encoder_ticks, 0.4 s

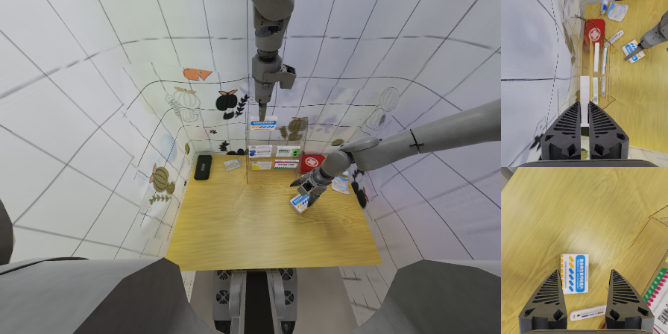R joints 56 -57 -154 -123 5 -22 30, 375 -230 73, 8 12 -99, 82 56 13, 119. L joints -76 -3 130 -72 -76 50 -45, 599 -19 383, 23 1 -97, -97 -4 -23, 17. Base. Head 0 53. Camera 53 25 745, 60 1 -80, 1 -100 0
2685,1394,299,648,2104,1795,2385,119,1186,2014,3531,1229,1189,2612,1534,17,0,0,2048,2048,2655

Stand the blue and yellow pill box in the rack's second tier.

2784,1432,244,689,2156,1836,2478,120,1186,2014,3531,1229,1189,2612,1534,14,0,0,2048,2048,2655
